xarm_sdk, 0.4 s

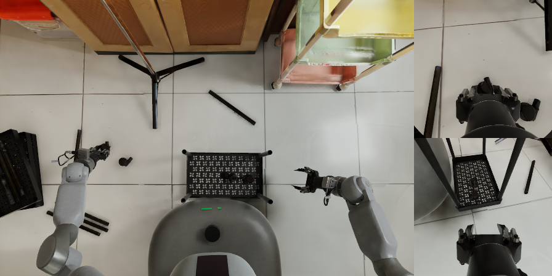R 314 -354 139, 11 52 -85, 98 -21 0, 65. L 461 533 23, 44 -6 -89, -13 -99 0, 42. Camera 350 -3 1492, 10 2 -99, 0 -100 -2
right.set_servo_cartesian([313.9, -354.4, 139.2, 179.8, -32.0, 78.2])
right.set_gripper_position(570)
left.set_servo_cartesian([461.4, 533.4, 22.7, 179.9, -26.6, -7.6])
left.set_gripper_position(374)

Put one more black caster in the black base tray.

right.set_servo_cartesian([313.7, -354.3, 139.2, 179.8, -32.1, 78.3])
right.set_gripper_position(579)
left.set_servo_cartesian([435.8, 461.1, 81.4, 180.1, -26.7, -21.0])
left.set_gripper_position(0)
